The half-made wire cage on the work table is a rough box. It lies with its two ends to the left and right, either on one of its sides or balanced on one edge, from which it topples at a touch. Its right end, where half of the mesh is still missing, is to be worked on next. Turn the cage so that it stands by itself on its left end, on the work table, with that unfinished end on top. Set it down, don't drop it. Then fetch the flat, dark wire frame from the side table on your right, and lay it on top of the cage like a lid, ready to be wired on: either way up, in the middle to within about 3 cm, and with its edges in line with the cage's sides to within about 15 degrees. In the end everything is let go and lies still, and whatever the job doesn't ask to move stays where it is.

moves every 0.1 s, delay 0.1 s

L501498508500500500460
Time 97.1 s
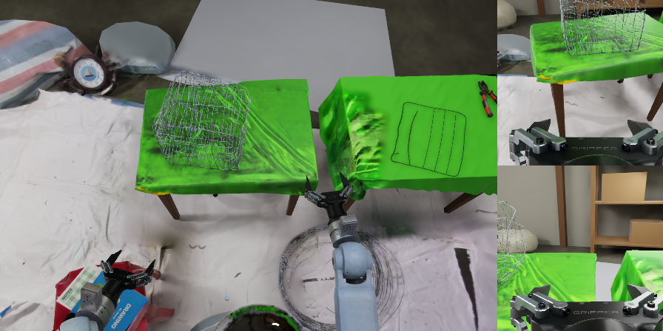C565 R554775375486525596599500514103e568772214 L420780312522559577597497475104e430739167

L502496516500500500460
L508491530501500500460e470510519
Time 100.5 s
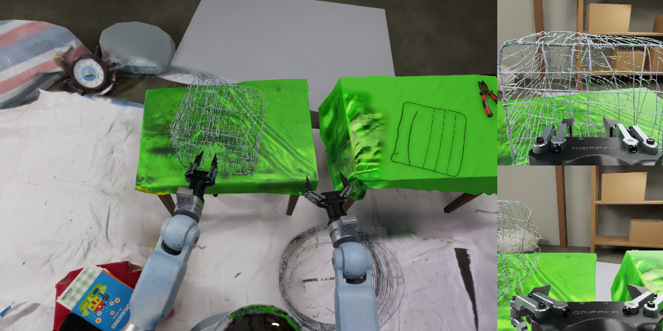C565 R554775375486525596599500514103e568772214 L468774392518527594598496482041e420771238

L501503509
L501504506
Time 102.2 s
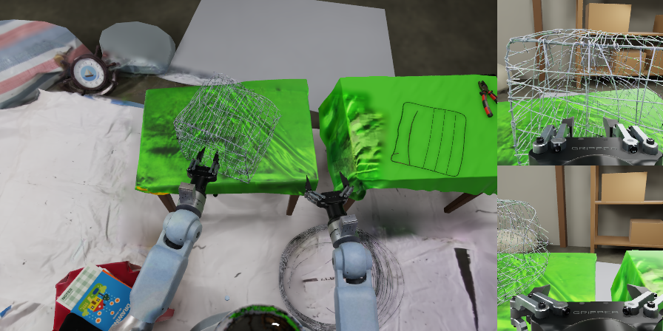C565 R554775375486525596599500514103e568772214 L468775394519528594598497481041e419770240

L496495484
L498492477501504500500e478491482
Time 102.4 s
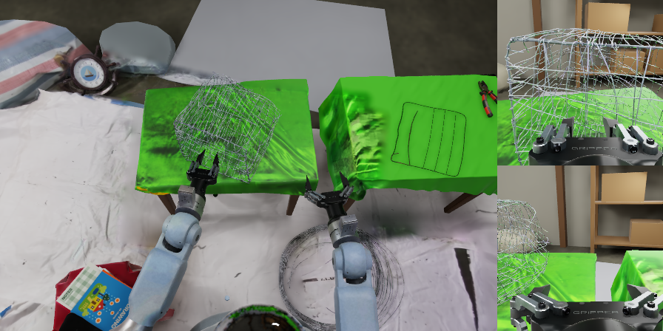C565 R554775375486525596599500514103e568772214 L468775391519528594598497481041e417770238

L500488473501508500500e467485480
L505489473502512501500
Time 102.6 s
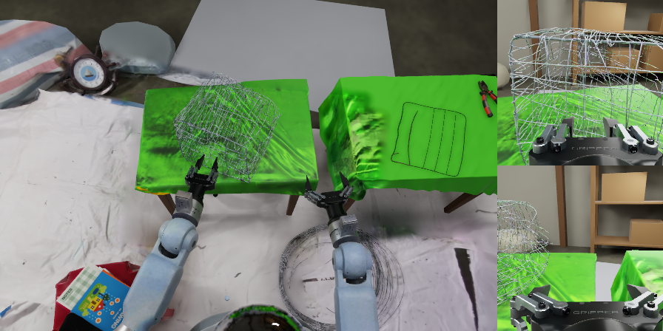C565 R554775375486525596599500514103e568772214 L468774385524529593597497476041e412767234

L512491476502514500500
L510495484501512500500
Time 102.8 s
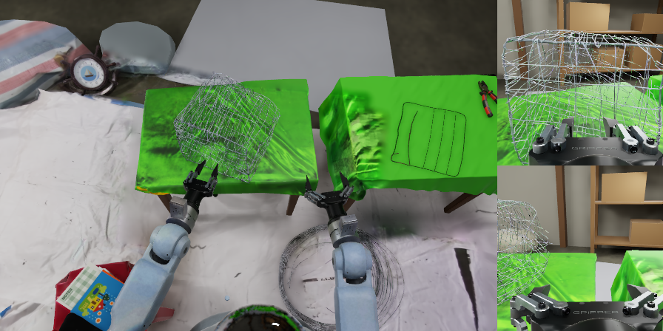C565 R554775375486525596599500514103e568772214 L471773379534528590594497465041e406764231

L509495492501509500500
L507495499502506500500
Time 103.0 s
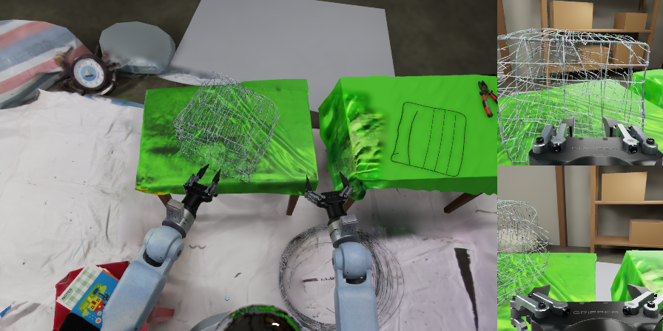C565 R554775375486525596599500514103e568772214 L473773377540529587591496459041e403762231

L505496502502505500500
L503495503502503500500
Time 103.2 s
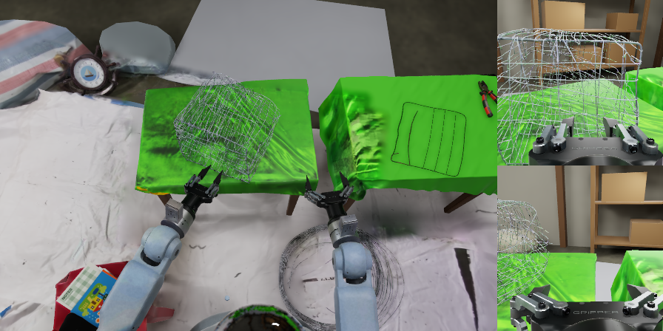C565 R554775375486525596599500514103e568772214 L474774377544528585589497455041e401761231

L500494503
L500494502
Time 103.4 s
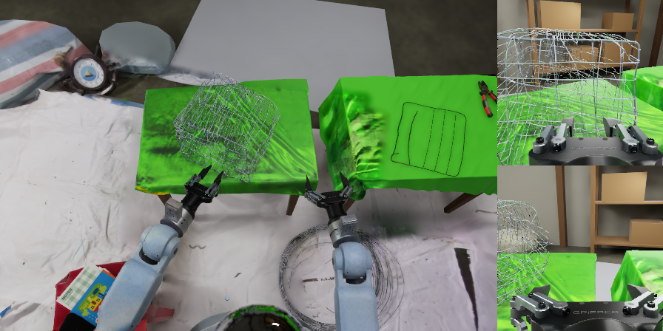C565 R554775375486525596599500514103e568772214 L474774377544528585589497455041e401761232

L500494502
L500494502
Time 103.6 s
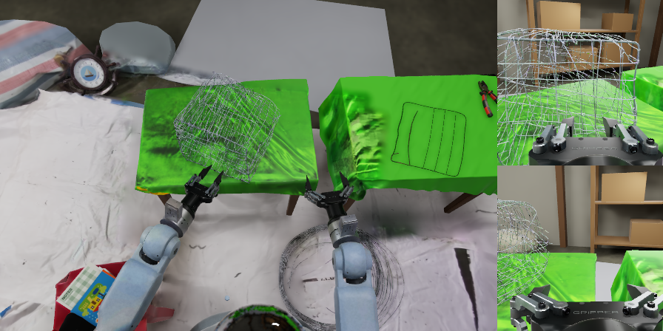C565 R554775375486525596599500514103e568772214 L474773377544528585589497455041e401761232

L500495502
L500496501
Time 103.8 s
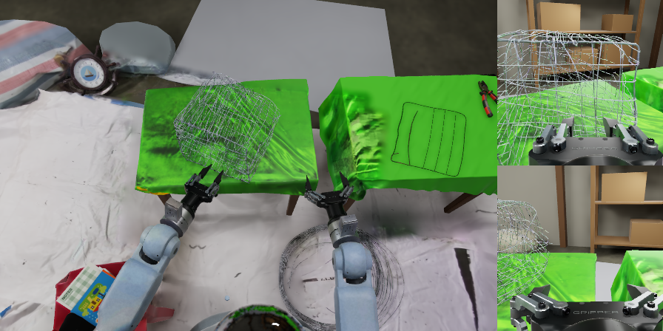C565 R554775375486525596599500514103e568772214 L474773377544527585589497455041e401761232

L500498501
hold
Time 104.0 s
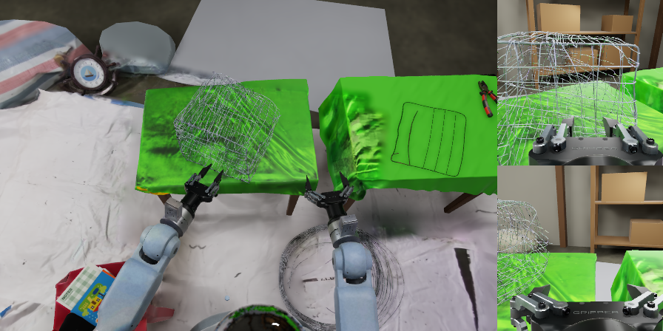C565 R554775375486525596599500514103e568772214 L474772377544527586589497455041e401761232

hold
hold
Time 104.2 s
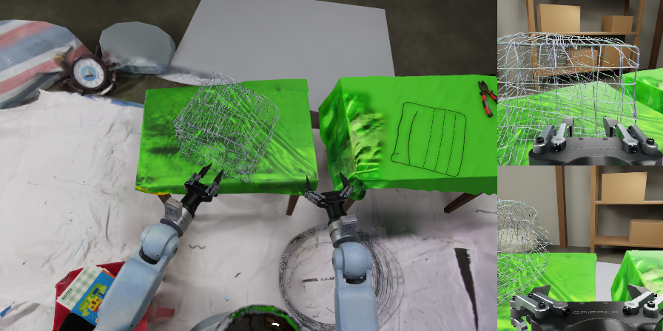C565 R554775375486525596599500514103e568772214 L474772378544527586589497455041e401761232

hold
L503499504499498500500
L507499508499496500500
L512501514
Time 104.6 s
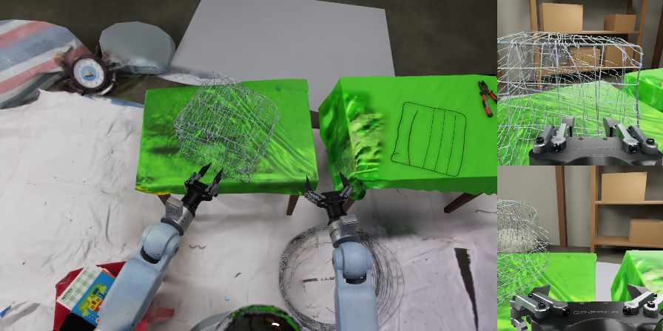C565 R554775375486525596599500514103e568772214 L475772379541527587591497458041e403762234

L512505519
L508507519
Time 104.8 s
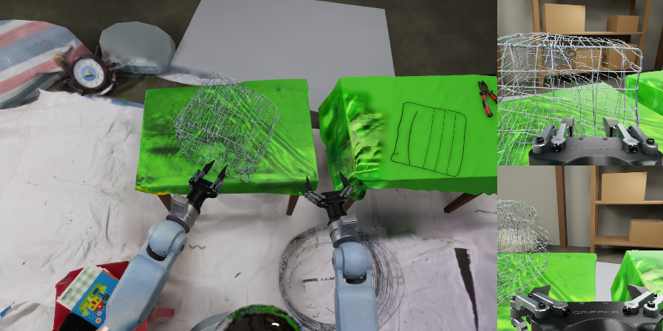C565 R554775375486525596599500514103e568772214 L477772383541527587591497458041e405764237

L507506514
L506505509e500499512
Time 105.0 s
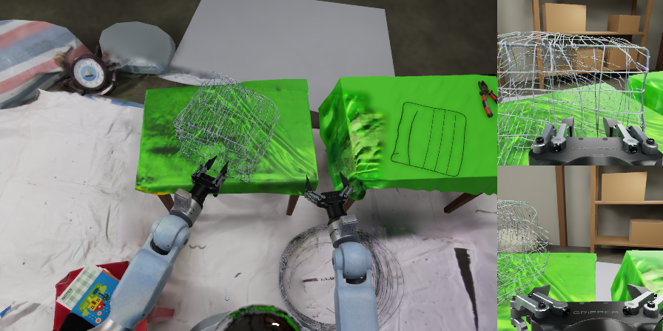C565 R554775375486525596599500514103e568772214 L478773386541527587591497458041e407765240

L504505508e498498511
L503503506
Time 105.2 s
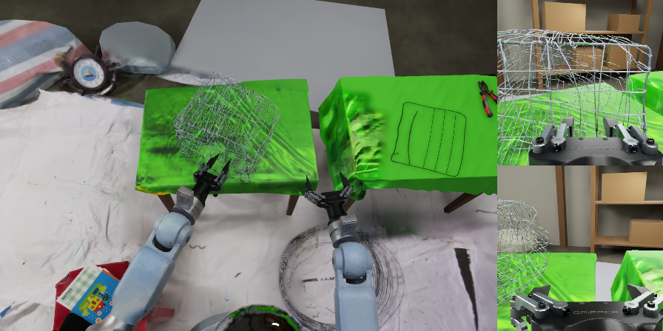C565 R554775375486525596599500514103e568772214 L479774387541527587591497458041e407764242

L502503504
L502501502
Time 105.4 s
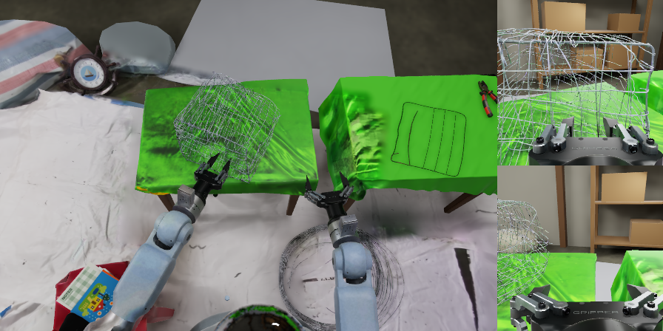C565 R554775375486525596599500514103e568772214 L480775388541528587591497458041e407764243

hold
hold
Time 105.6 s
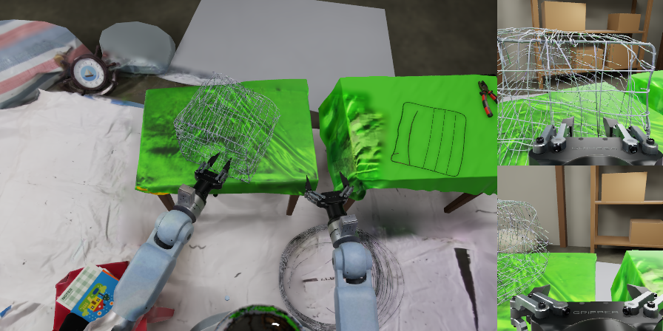C565 R554775375486525596599500514103e568772214 L480775389541527587591497458041e407764243

hold
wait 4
L500501500499500500460
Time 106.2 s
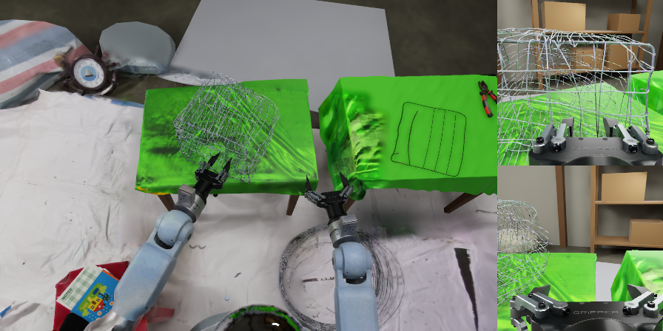C565 R554775375486525596599500514103e568772214 L480775389541527587591497458041e407765243

L500501500499500500460
L500499500500500500471
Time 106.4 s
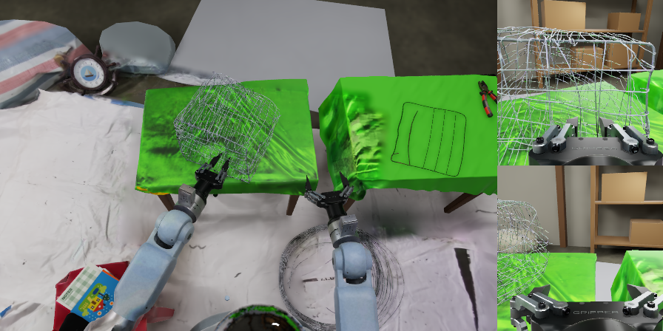C565 R554775375486525596599500514103e568772214 L480775389541528587591497458026e407765243

L500499500500500500476
L500499500500500500476
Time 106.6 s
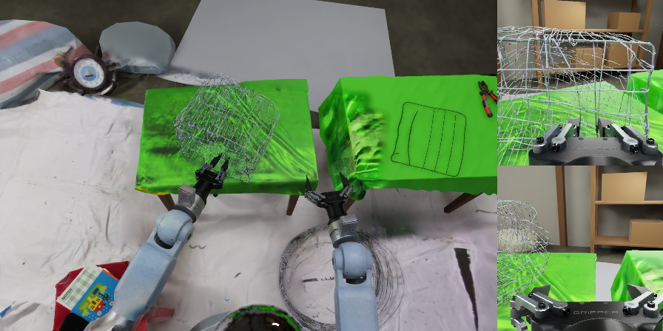C565 R554775375486525596599500514103e568772214 L480775389541528587591497458026e407765243

L500499500500500500476
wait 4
L500497500
L500494500
L500488501
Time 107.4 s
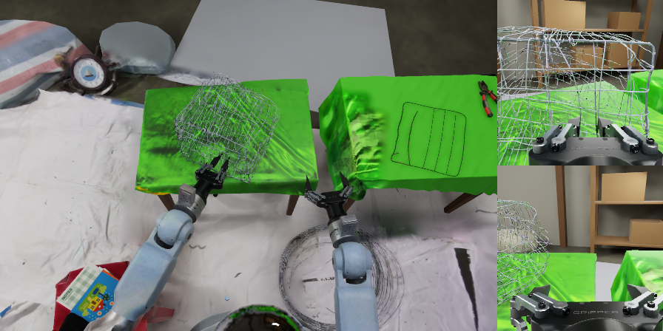C565 R554775375486525596599500514103e568772214 L480775388541529586591497458026e407765244

L499483501
L499477502501499495490
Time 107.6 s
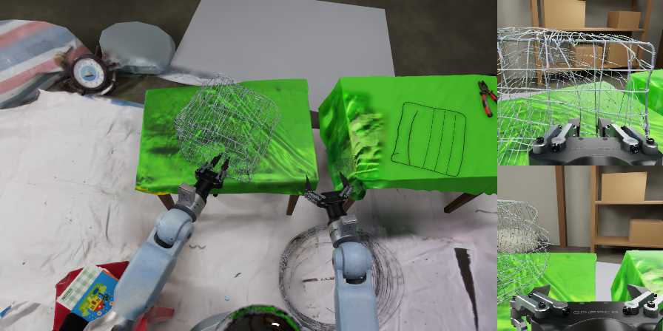C565 R554775375486525596599500514103e568772214 L480772388541529586591496458026e407764244

L499474503500498491490
L499474504498496484490e506503501
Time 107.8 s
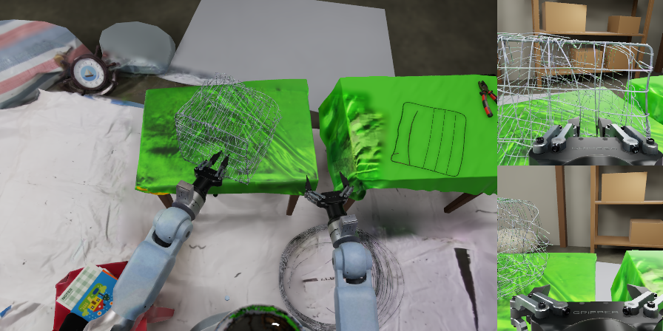C565 R554775375486525596599500514103e568772214 L480767389542527587591491459026e408765244

L499475505497495479490e511506500
L498476507498495478490
